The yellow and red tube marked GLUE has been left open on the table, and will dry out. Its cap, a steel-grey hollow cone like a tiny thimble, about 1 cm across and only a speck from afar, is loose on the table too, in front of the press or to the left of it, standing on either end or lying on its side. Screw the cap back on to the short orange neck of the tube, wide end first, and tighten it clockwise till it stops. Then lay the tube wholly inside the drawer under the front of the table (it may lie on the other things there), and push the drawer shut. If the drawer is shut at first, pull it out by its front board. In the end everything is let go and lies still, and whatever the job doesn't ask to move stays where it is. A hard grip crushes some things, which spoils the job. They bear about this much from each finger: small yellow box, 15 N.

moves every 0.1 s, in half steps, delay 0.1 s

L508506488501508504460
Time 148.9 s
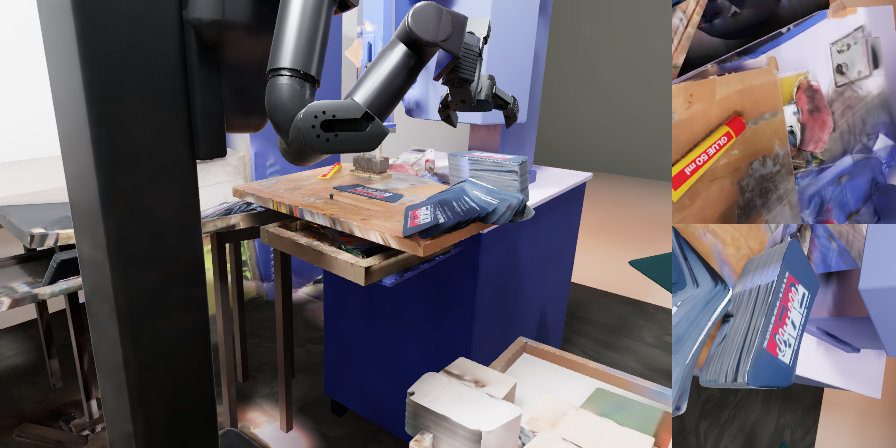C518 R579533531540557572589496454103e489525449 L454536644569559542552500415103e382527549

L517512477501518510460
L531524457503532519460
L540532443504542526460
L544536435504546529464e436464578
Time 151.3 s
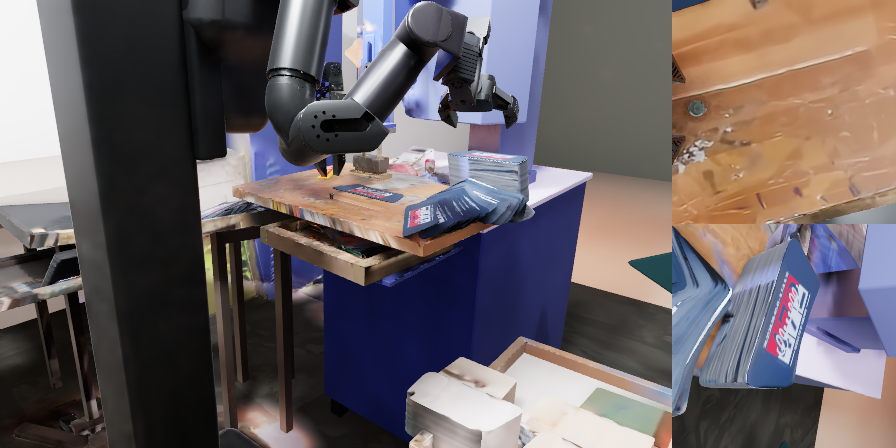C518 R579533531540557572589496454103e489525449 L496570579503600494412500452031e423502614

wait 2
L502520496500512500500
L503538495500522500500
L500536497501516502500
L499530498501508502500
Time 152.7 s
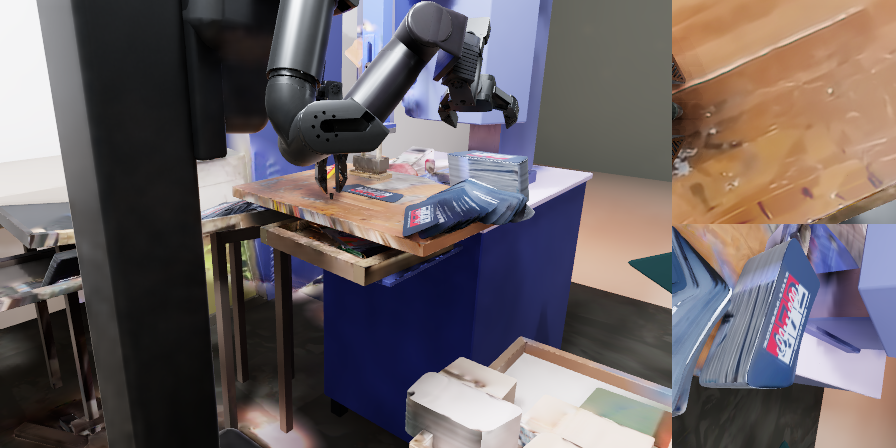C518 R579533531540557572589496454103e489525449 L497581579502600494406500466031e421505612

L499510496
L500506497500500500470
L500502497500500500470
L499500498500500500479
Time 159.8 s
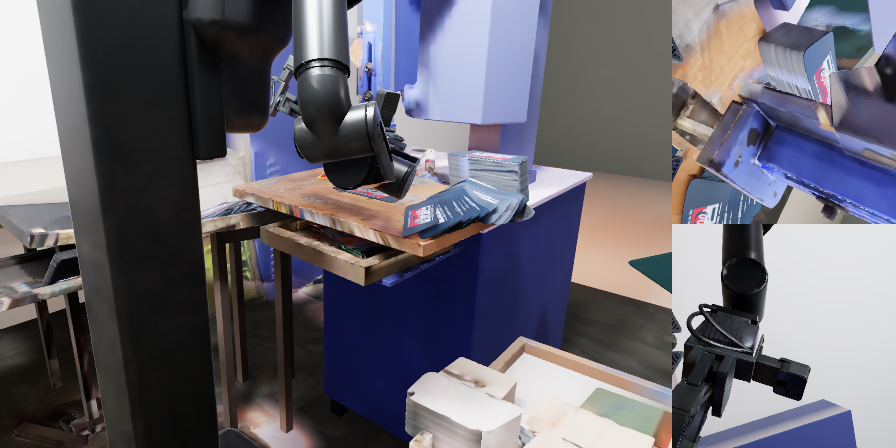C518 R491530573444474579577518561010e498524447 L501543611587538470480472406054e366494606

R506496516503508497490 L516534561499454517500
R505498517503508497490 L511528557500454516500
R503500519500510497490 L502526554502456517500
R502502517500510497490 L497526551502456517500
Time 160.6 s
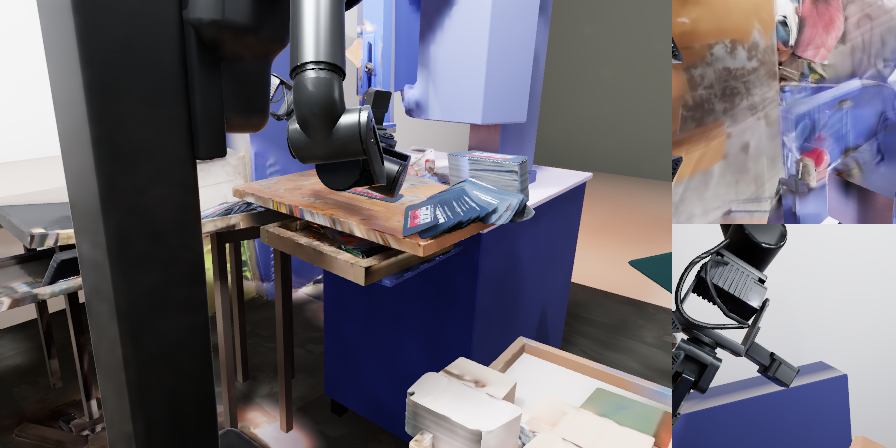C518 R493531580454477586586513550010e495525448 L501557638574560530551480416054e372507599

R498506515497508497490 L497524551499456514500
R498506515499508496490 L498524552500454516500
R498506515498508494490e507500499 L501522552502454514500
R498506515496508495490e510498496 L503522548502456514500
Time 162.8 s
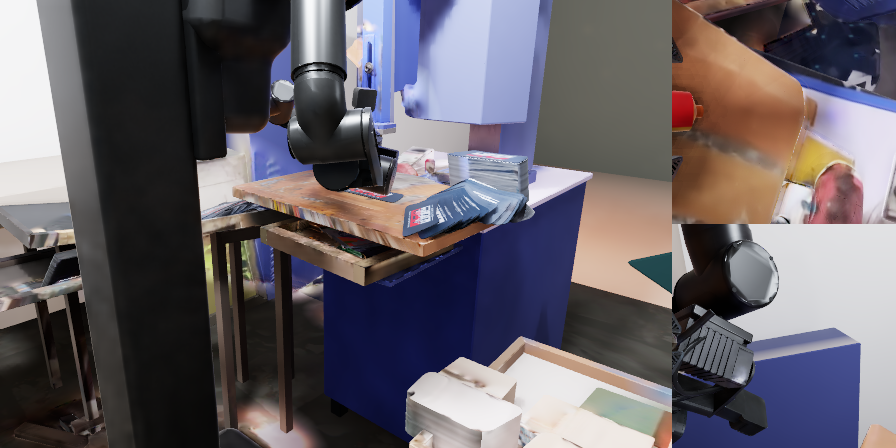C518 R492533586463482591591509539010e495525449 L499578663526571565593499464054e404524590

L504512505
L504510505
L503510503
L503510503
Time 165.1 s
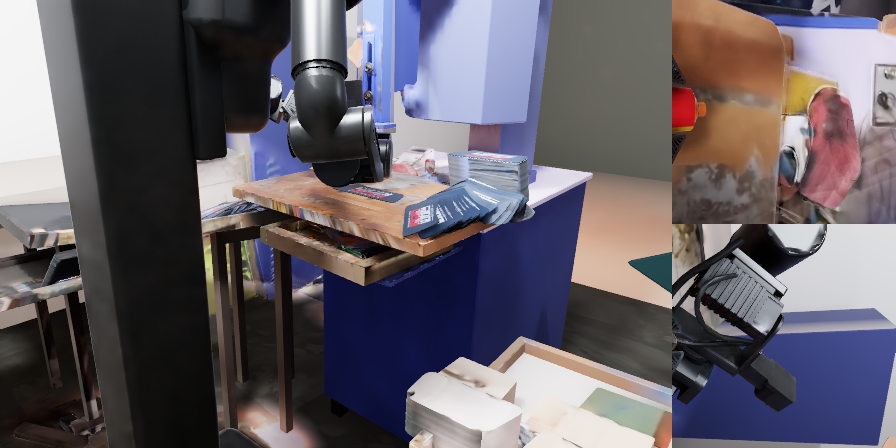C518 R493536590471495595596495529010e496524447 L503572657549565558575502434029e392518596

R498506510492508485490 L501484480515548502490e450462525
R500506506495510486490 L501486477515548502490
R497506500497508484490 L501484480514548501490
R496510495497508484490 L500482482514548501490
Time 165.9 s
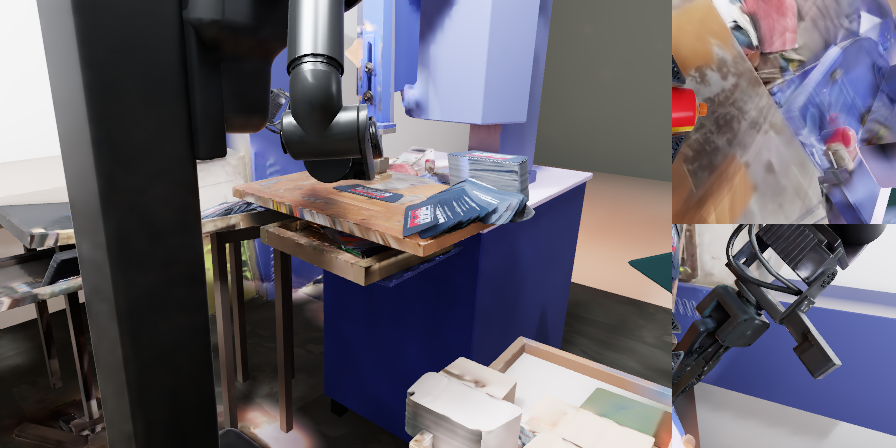C518 R492539590482506598595474519010e493523443 L505565646580556522512520403029e376502607

R492520475500506484490 L491484465516548500490e487480506
R492518470501506483490 L487486458514546501490e488484505
R492522467503504482490 L486484454514546501490
R492524464503504482490 L482486446516548500490
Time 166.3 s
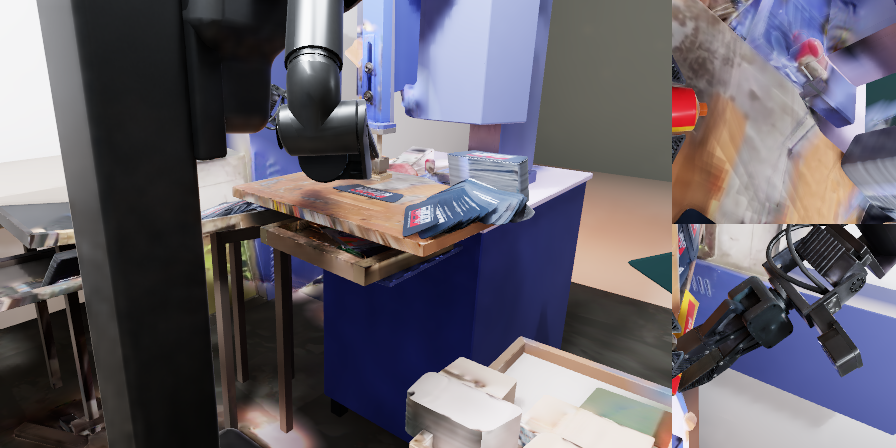C518 R491542585486506599591462515010e492520439 L504562636583555498478530407029e374497609

R493526461501504483490 L481484448516546500490
R493526458502504485490 L477486440514546501490
R496526459504504483490 L477482438514548498490
R495526461503504482490 L475482432514548498490
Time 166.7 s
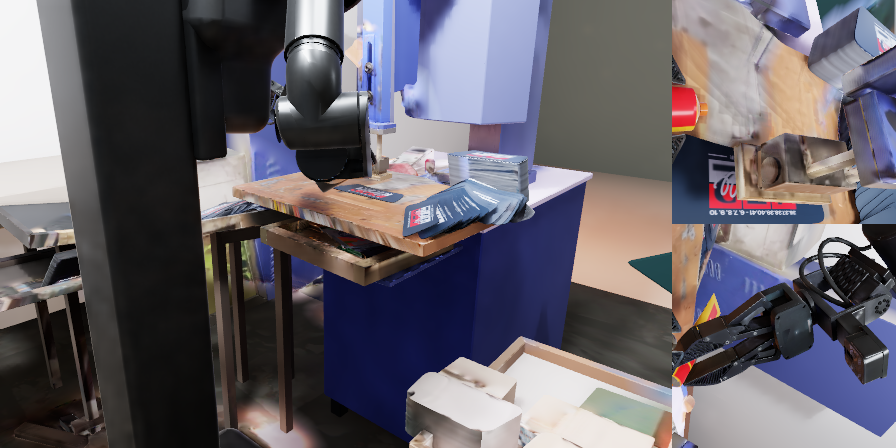C518 R489546578489504599586451511010e492517434 L499559622578556474447539425029e373494611

R494522466501502483490 L473484430514546498490
R496518477502502487490 L472482426514548498490
R498514489502502490490 L471482424516548500490e508508501
R498510504500502494490 L474482425514548498490e513512499
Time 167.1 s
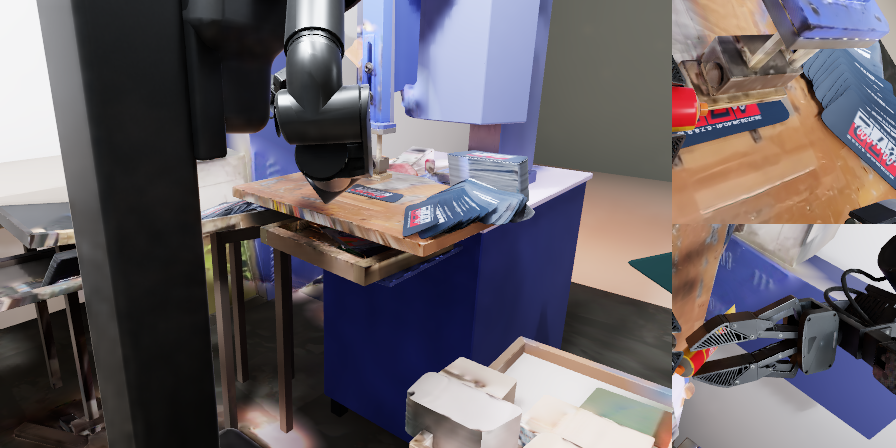C518 R487550572491503600581442509010e492515432 L493556607565560454425545452029e374493612

R499504514 L475478418513548497490
R500500518 L480484432511540498490
R502500517 L486482445510534496490
R501500513 L491488463506524498490
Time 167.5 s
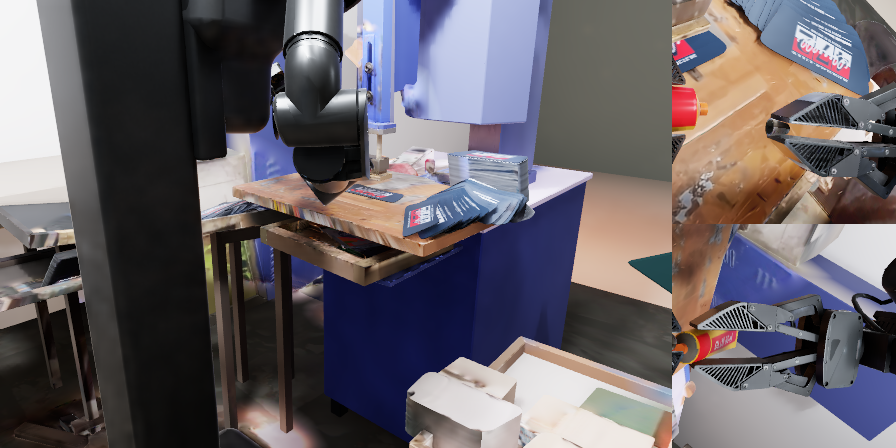C518 R487551575492503600580441509010e492516433 L487553592549564441414549482029e377495613

R501500510 L496490474503514497490
R501500504 L499494490502506499490
L499498496
hold
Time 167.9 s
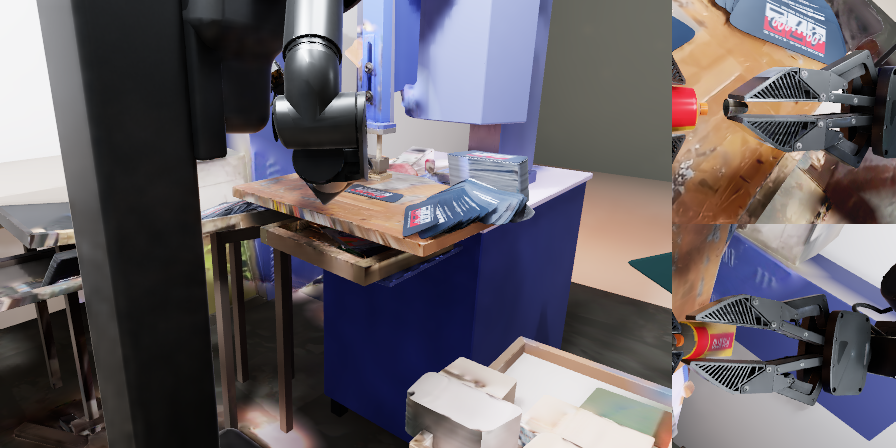C518 R487551576492503600580441509010e491517435 L486552588544565438414550491029e379495613

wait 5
R498500507
R498500513
R496500511
R498502510
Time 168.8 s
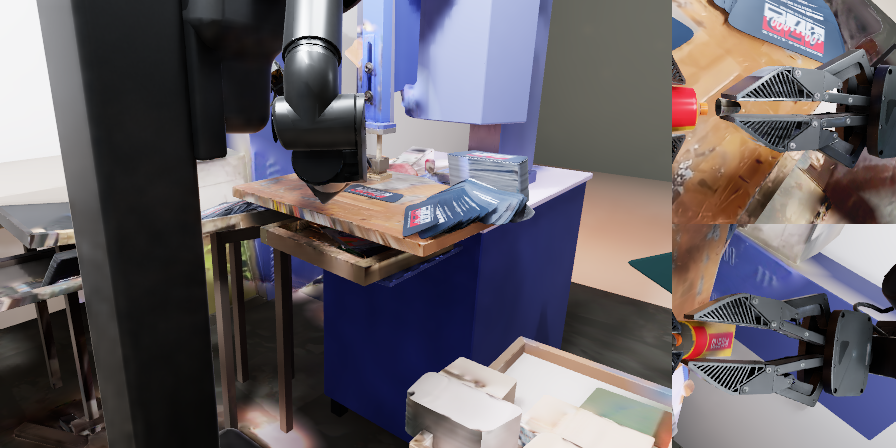C518 R487551578492503600580440508010e491518436 L486552587544565438414550491029e379495613

R498504510
R499502511
R498502510
R498500510
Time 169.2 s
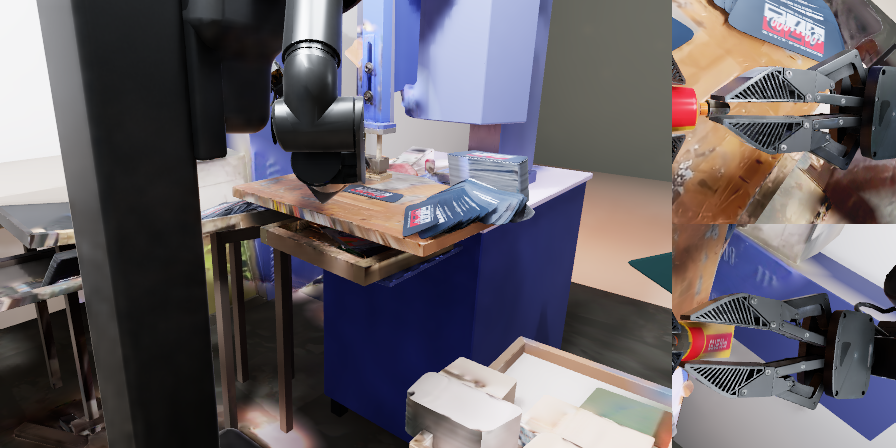C518 R487551579492503600580440508010e491519437 L486552587544565438414550491029e379495613

R498500510
R500500506
hold
hold
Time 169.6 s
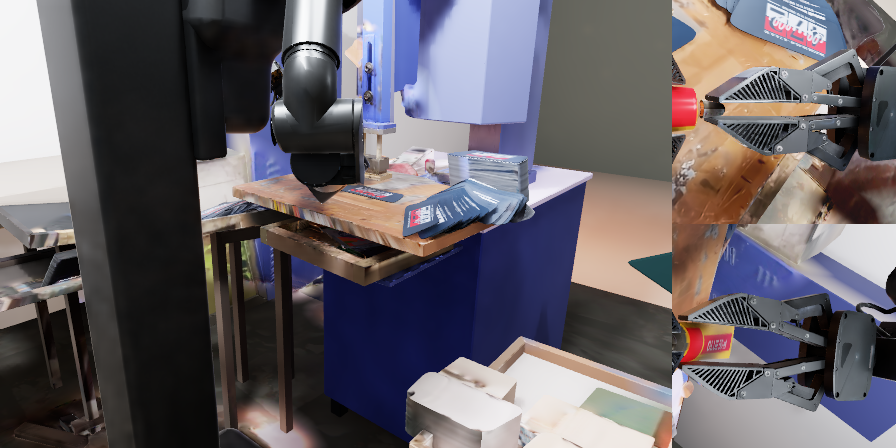C518 R486552581492504600580440509010e490519438 L486552588544566439414550491029e379495613

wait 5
R500500503497502545490
R498500504494504590490
R497500503492504603490 L499498496
R497500503492504606490 L500498494
R496500501492504606490 L500498494
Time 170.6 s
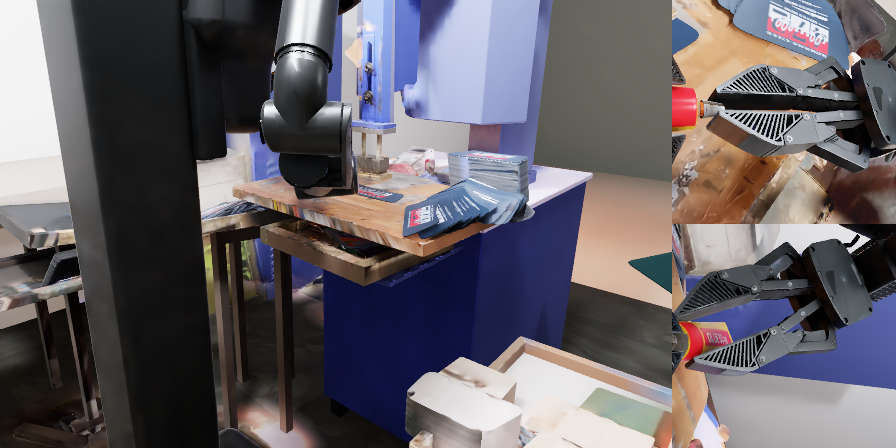C518 R487552581492503600600500508010e486520439 L486552589544566439414550491029e379495613

R496498501491504604490 L499498493
R497498500491502604490 L499498493
R497498500493502604490e493494492 L501498492
R497498500492504603490e498496494 L501498492
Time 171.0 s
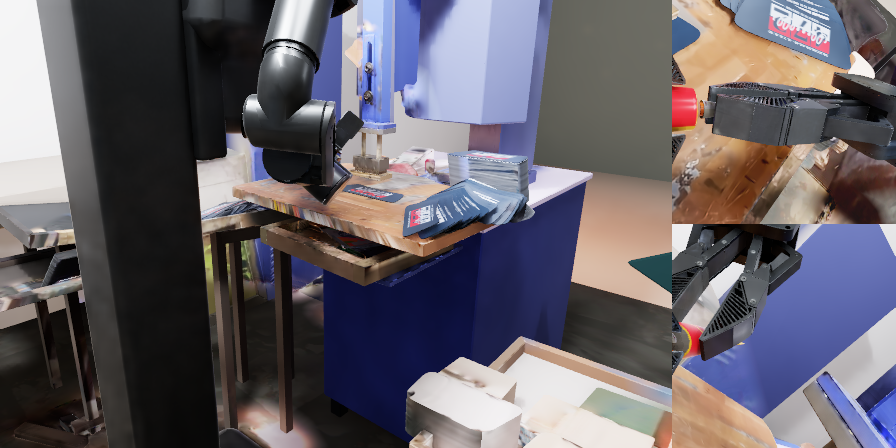C518 R486552581492503600569572503010e480518438 L486552589544566439414550491029e379495613

R497498500491502601490 L501498492
R497498500492502603490 L502498493
R499498498492502603490 L500498494
R500498500492502603490 L500498494
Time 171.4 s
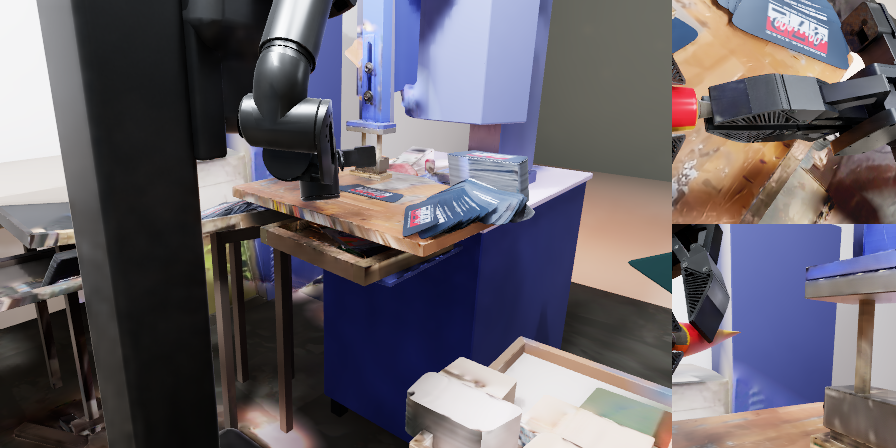C518 R486552582492503600497600496010e479518438 L486552588544566439414550491029e379495613

R500498500492504603490 L502500496
R498500501492504603490e504502502 L500500497
R498500501493504604490e511502498 L499500496
R496500501492500603490 L499502496
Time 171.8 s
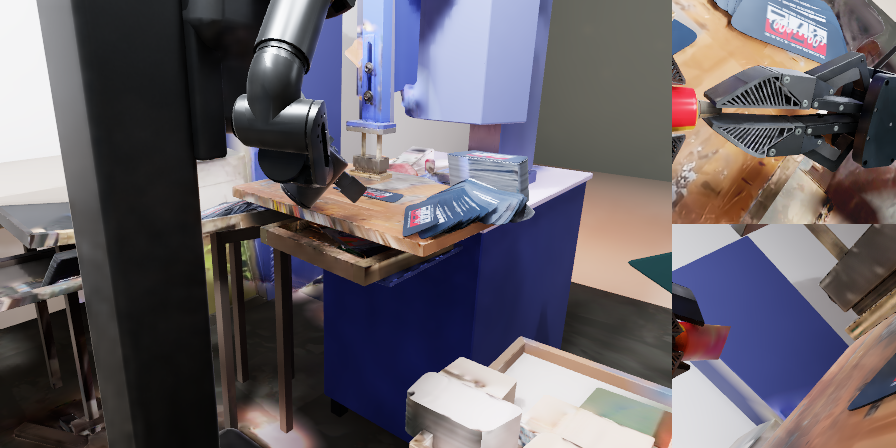C518 R487551581493503600426567493011e476518439 L486552588544565439414550491029e379495613

R496500501492502603490 L499502496
R498500501496502559490 L499500496
R497500500499500514490e507500496 L499500496
Re514500495 L499500496
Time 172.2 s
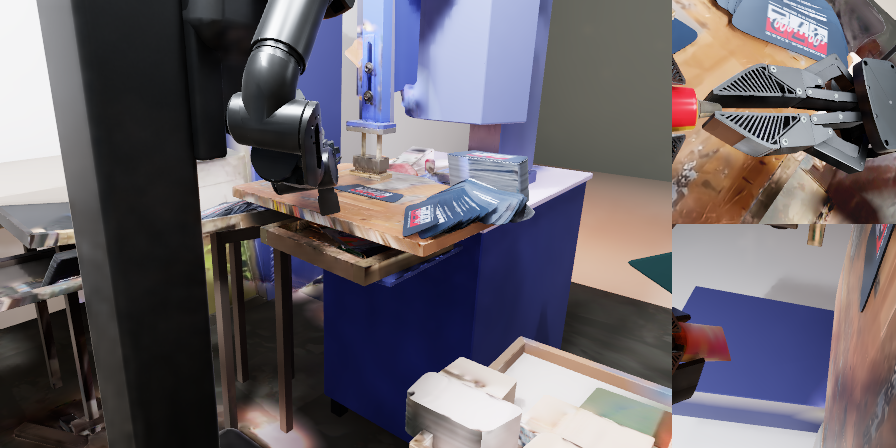C518 R487552582492503600402519492010e475518440 L486552588544566439414550491029e379495613

L499500496
hold
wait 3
R498498501498502528490
R498498501495502555490
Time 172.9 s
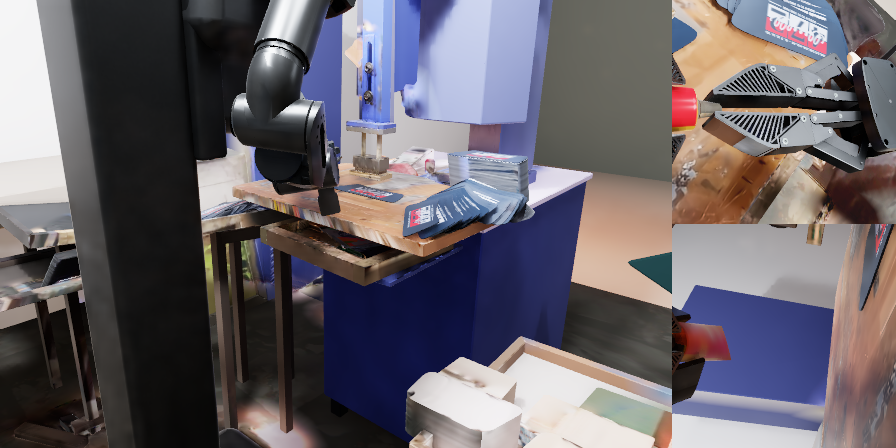C518 R487552581492503600401514492011e476518439 L486552588544566439414550491029e379495613

R498498501496502535490
R500498500499500508490 L500498497
L500498497
L500498497
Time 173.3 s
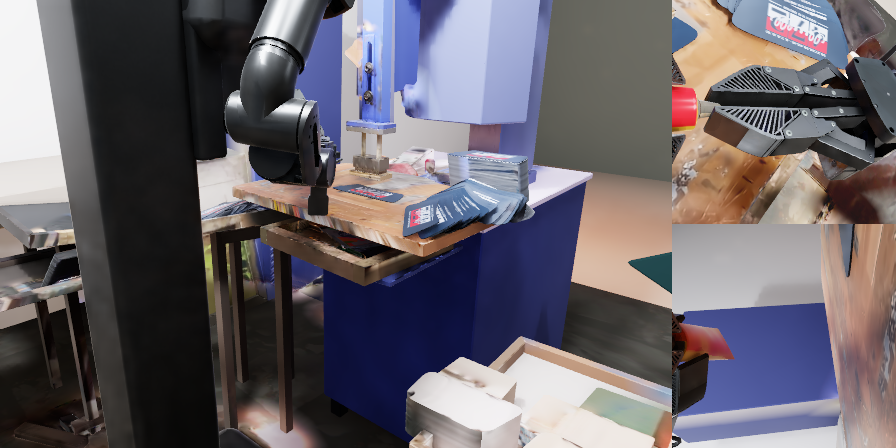C518 R486552582492504600400495492010e474518439 L486552588544566439414550491029e379495613

L500498497
L500498497
L500498497
L500498497
R500498500500500500514 L500498497
R500498500500500500514 L500498497
R500498500500500500512
R497500500500500500505
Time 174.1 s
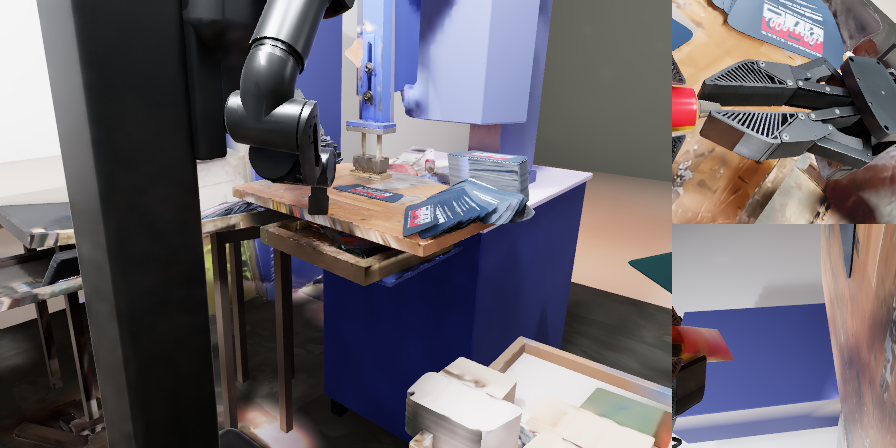C518 R487551582492504600400495492020e474518439 L486552587544565438414550491029e379495613

R499500487 L500502506
R502500475 L501502504
R500512452496500493540 L500502503
R495524437494500484540
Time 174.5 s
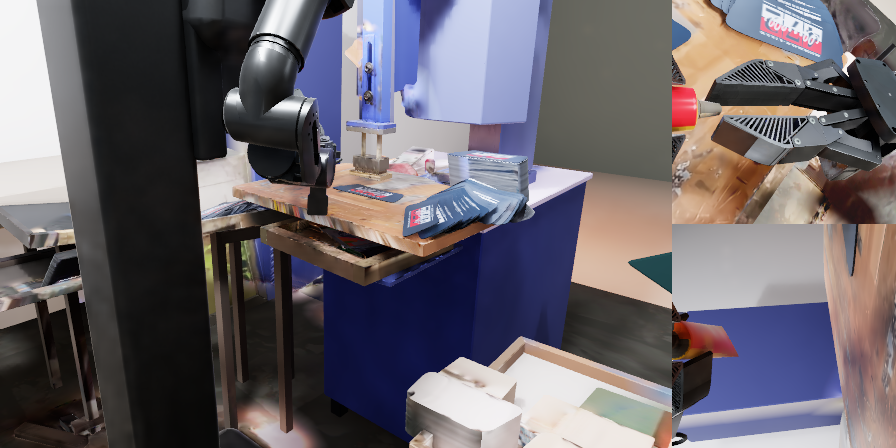C518 R486551578492503600400496492028e474516437 L486552587544565438414550491029e379495613

R483550435488500468540
R474570440482498455530
R468576443479498452519
R470574444480500451510
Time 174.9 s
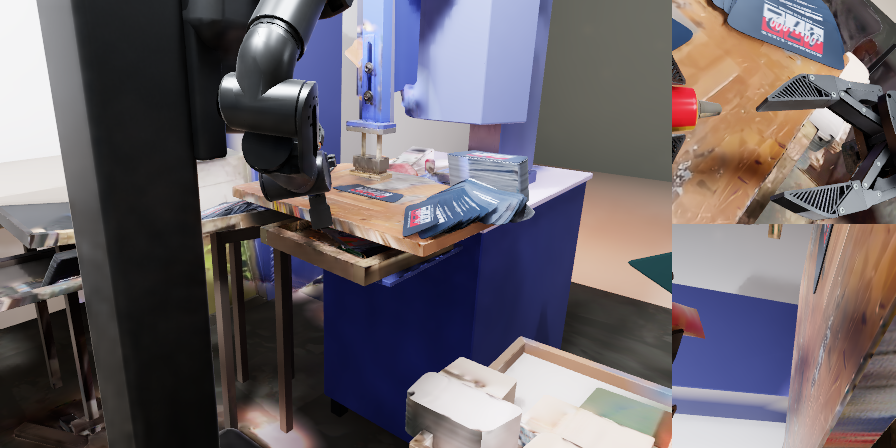C518 R482561567494514599403522491075e474510430 L486552587544565438414550491029e379495613

R475574442482500452500e504476475
R483576438480498453500e509478476
R494578433482496452500
R504580429482498452500
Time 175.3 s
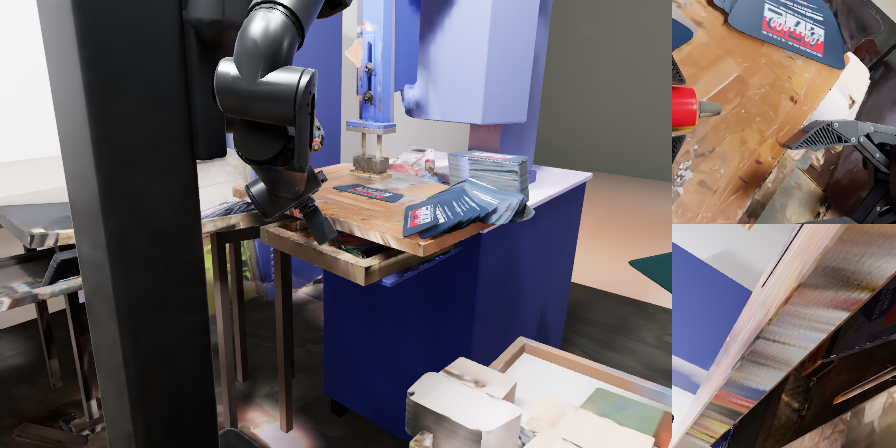C518 R479576556501528596418555485081e474506425 L486552587544565438414550491029e379495613

R522588419480496451500
R535588416482496452500
R550592411482496449500
R552590411482496449500
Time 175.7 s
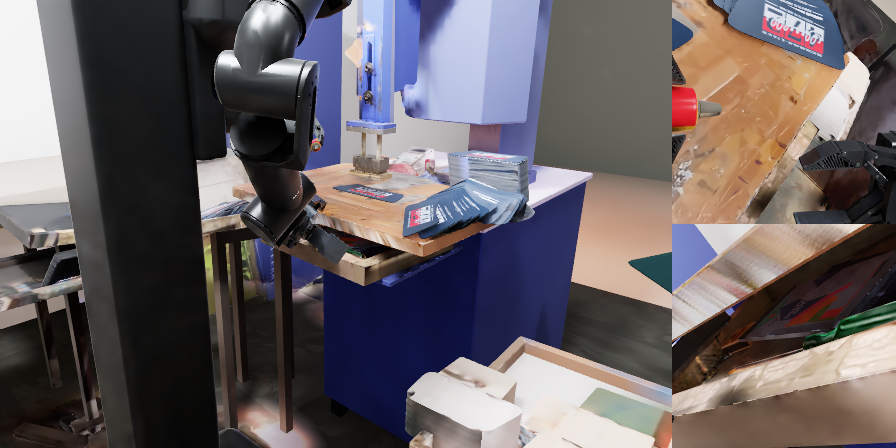C518 R484592540511537592443578475081e474504424 L486552587544565438414550491029e379495613

R546576443485496462500
R535562477490498474500
R528540520498500486500
R516530545
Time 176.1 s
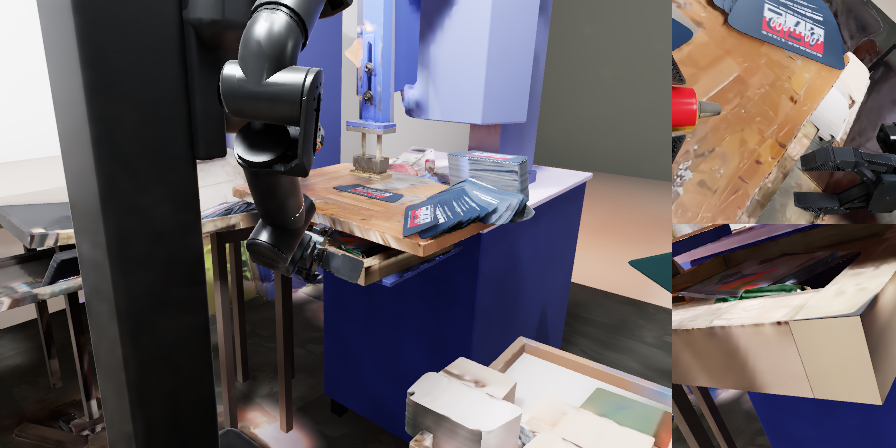C518 R492607531518541589464587467081e475508426 L486552587544565438414550491029e379495613

R512518550
R510516542
R507512526
R505508517
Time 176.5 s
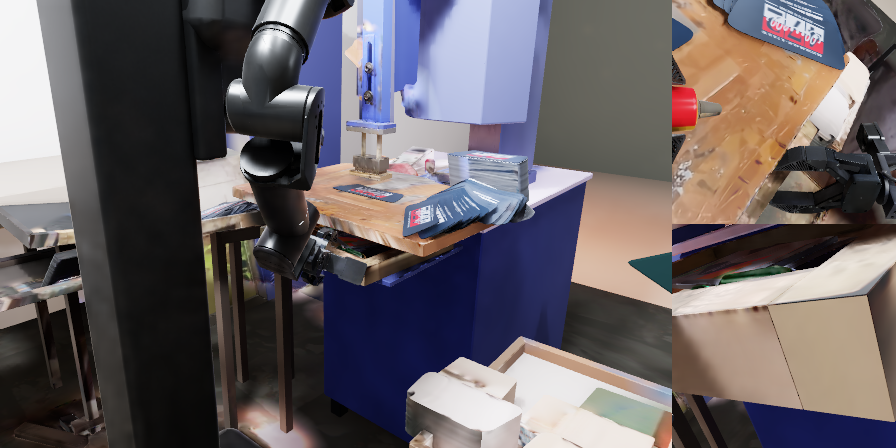C518 R494611539519541589465588467081e476513432 L486552587544565438414550491029e379495613

R501504507500500500460
R500500503500500500460e519502497
R500500500500500500460e520502496
R498502501499498498460
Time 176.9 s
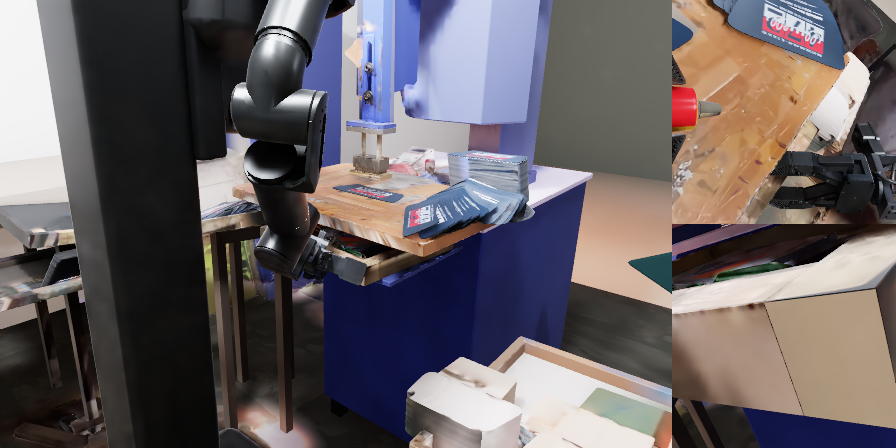C518 R494611541519541589464588468056e477515433 L486552587544565438414550491029e379495613

R500502500499498498460
R500502500500498500460
hold
hold
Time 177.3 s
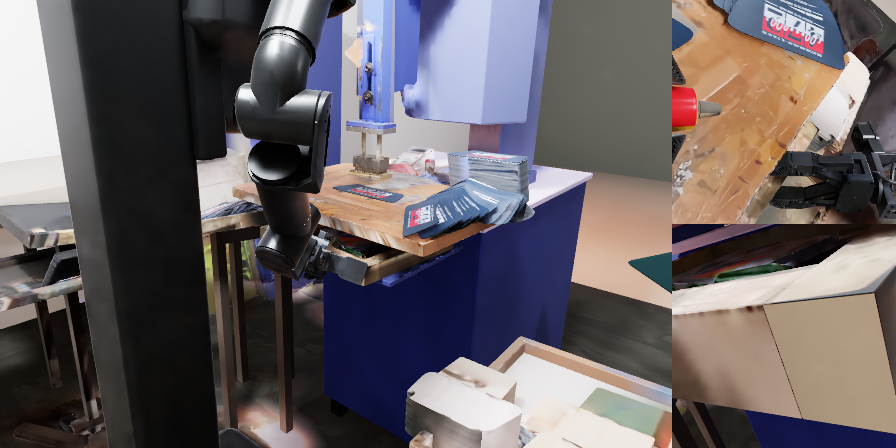C518 R494611541519541590465588467056e478515433 L486552587544565438414550491029e379495613

R496502495500500500505
R491502489
R480502477
R471502470
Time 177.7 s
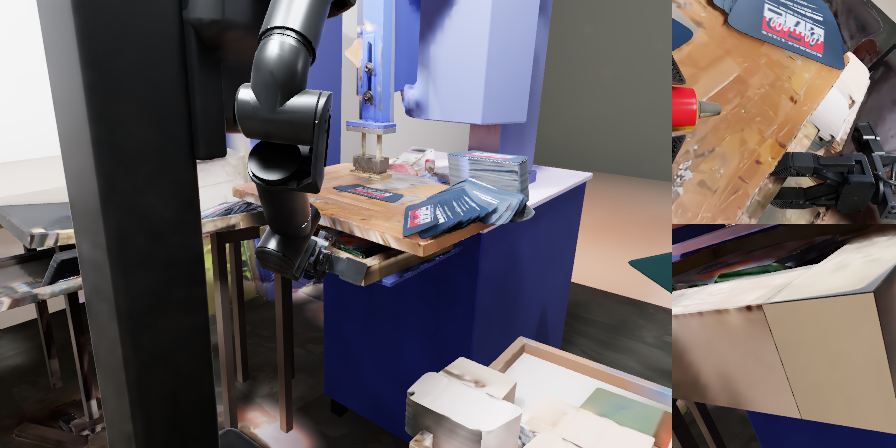C518 R494611540519540590465588468056e478514433 L486552587544565438414550491029e379495613

R461502459
R455502455
R451502450
R449502449
